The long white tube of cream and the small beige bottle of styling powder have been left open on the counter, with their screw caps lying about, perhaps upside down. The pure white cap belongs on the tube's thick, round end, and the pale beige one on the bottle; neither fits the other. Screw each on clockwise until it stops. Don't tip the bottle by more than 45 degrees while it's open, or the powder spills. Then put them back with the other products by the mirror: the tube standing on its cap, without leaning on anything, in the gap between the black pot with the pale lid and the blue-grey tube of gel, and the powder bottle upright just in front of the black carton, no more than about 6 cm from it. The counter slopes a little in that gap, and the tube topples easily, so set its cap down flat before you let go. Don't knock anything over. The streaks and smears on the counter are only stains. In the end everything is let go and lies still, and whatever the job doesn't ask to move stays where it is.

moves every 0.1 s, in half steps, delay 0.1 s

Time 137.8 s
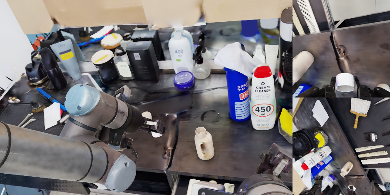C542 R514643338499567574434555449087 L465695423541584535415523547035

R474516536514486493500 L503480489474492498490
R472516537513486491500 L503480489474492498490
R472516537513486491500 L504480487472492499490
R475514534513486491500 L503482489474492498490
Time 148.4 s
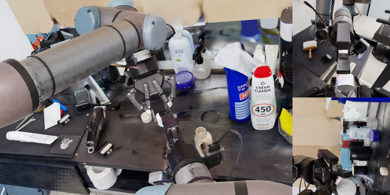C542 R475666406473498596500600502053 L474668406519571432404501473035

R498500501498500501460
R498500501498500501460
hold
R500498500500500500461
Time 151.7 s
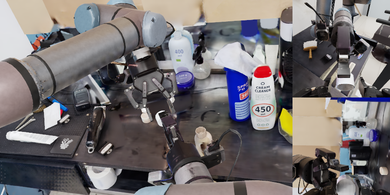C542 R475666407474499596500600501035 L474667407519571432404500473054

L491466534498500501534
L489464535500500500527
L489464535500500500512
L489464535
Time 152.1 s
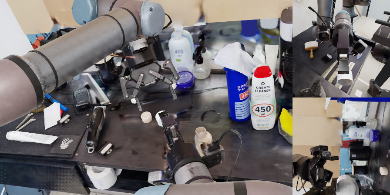C542 R475666407474499596500600501035 L473663411519571432404500473088

L492468531
L494478523508532469500
L497486515518566439500
L497492508524596408500
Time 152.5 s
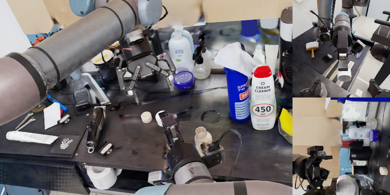C542 R475666407474499596500600501035 L472659414519571432403504477088

L498496505530616389500
L499498503534626379500
L499498503535632373500
L499500503527604400500
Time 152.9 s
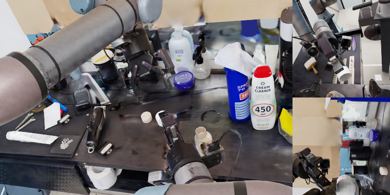C542 R475666407474499596500600501035 L472658415519571432412543520088

L499500503521574428500
L501500502513546455500
L501500502508524476500
L493504504505514488500
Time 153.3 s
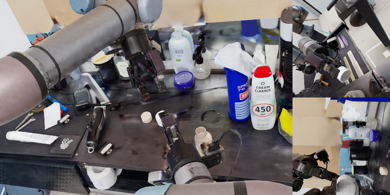C542 R475666407474499596500600501035 L472658415519571432443564551088

L477520512510514493500
L449542524519520493500
L416570542529530491500
L379596558541540492500
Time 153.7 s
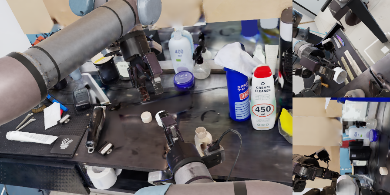C542 R475666407474499596500600501035 L469661416517573434449564557088

L346620576551552494500
L312634589559562496500
L283642599565570500500
L325608580551556503500
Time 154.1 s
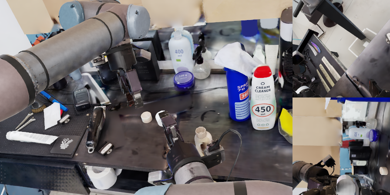C542 R475666407474499596500600501035 L452674424508584447465552578088

L308604582554560508500
L292596581553562515500
L263594583557568522500
L308570564544554520500
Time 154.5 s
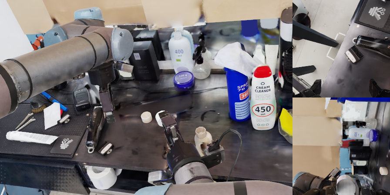C542 R475666407474499596500600501035 L429688435494594467486532594088

L294558560543556527500
L287544550540554533500
L272532542541556540500
L266518532537554544500
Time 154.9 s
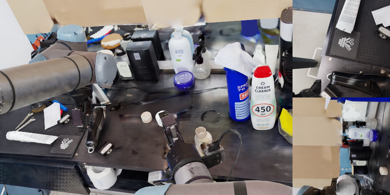C542 R475666407474499596500600501035 L403697442479597489508512599088

L278504519533548546500
L302494506527540542500
L336488497520532539500
L379486493515522528500
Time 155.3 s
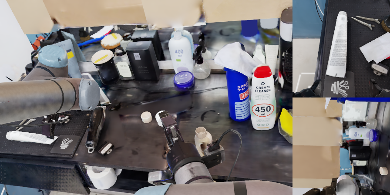C542 R475666407474499596500600501035 L377699445462592509527501596088

L422488493508514520500
L455492496506508511500
L477494499503504505500
L488496499
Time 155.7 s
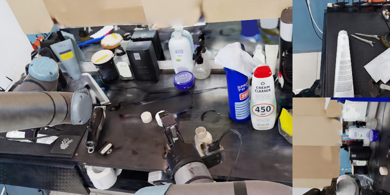C542 R475666407474499596500600501035 L365697445454587517534500594088

L496498500
hold
hold
hold
